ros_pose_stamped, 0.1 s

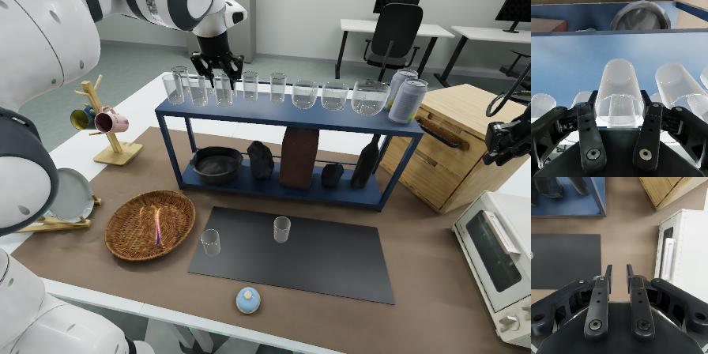R 438 -373 404, 26 2 -97, 5 -100 0, 22. L 628 279 421, 34 2 -94, -4 100 1, 54. Camera -36 26 700, 72 13 -68, 19 -98 2
right_pose: {position: {x: 0.4382, y: -0.3728, z: 0.4042}, orientation: {x: -0.991, y: -0.025, z: -0.130, w: 0.005}}
right_gripper: {position: 0.0215}
left_pose: {position: {x: 0.6285, y: 0.2786, z: 0.4206}, orientation: {x: -0.021, y: 0.984, z: 0.007, w: 0.174}}
left_gripper: {position: 0.0541}

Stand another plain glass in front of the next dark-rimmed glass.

right_pose: {position: {x: 0.4382, y: -0.3728, z: 0.4042}, orientation: {x: -0.991, y: -0.024, z: -0.130, w: 0.005}}
right_gripper: {position: 0.0217}
left_pose: {position: {x: 0.6411, y: 0.2840, z: 0.4090}, orientation: {x: -0.027, y: 0.984, z: 0.005, w: 0.175}}
left_gripper: {position: 0.0135}
